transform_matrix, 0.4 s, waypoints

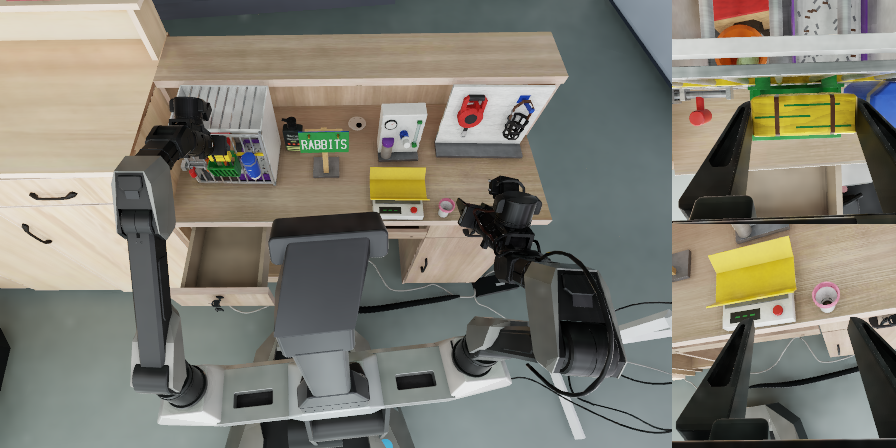R 285 -351 269, 84 0 -54, -16 -96 -25, 55. L 555 253 216, 58 -8 -81, -13 -99 0, 58. Camera -109 -16 997, 46 -3 -89, -10 -100 -2
right matrix: 0.517 -0.163 0.840 0.285 -0.295 -0.955 -0.004 -0.351 0.803 -0.246 -0.543 0.269; gripper: 0.055
left matrix: 0.806 -0.129 0.577 0.555 -0.103 -0.992 -0.078 0.253 0.583 0.003 -0.813 0.216; gripper: 0.058

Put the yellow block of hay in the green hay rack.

right matrix: 0.517 -0.163 0.841 0.285 -0.295 -0.955 -0.004 -0.351 0.804 -0.246 -0.542 0.269
left matrix: 0.808 -0.121 0.576 0.552 -0.091 -0.993 -0.080 0.254 0.582 0.012 -0.813 0.189; gripper: 0.017
